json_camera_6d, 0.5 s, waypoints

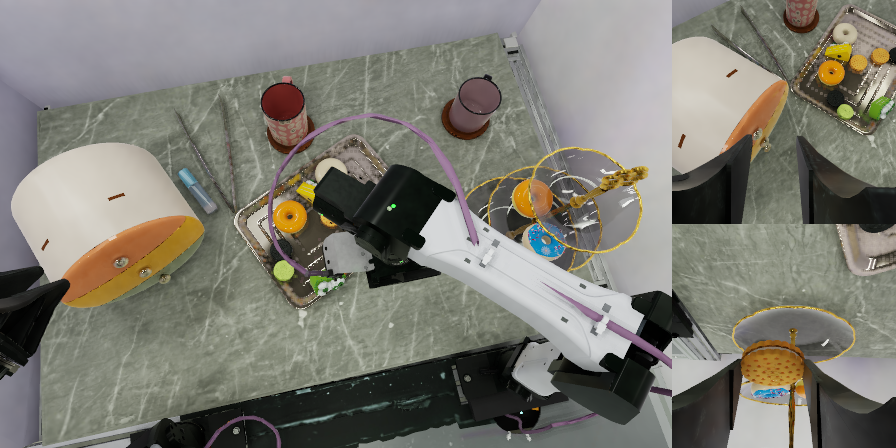R 134 45 590, 19 26 95, -19 -94 29, 45. L -305 59 384, 32 -71 62, 93 35 -9, 34. Camera 761, 0 -26 -97
{"right": {"position": [0.134, 0.045, 0.590], "rotation": [-0.962, 0.237, 0.133, -0.190, -0.937, 0.293], "gripper": 0.045}, "left": {"position": [-0.305, 0.059, 0.384], "rotation": [0.150, -0.613, -0.775, 0.934, 0.346, -0.092], "gripper": 0.034}}

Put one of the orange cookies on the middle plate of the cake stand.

{"right": {"position": [0.225, 0.033, 0.560], "rotation": [-0.918, 0.375, 0.129, -0.340, -0.912, 0.228], "gripper": 0.038}, "left": {"position": [-0.305, 0.059, 0.384], "rotation": [0.152, -0.613, -0.775, 0.934, 0.346, -0.091], "gripper": 0.035}}
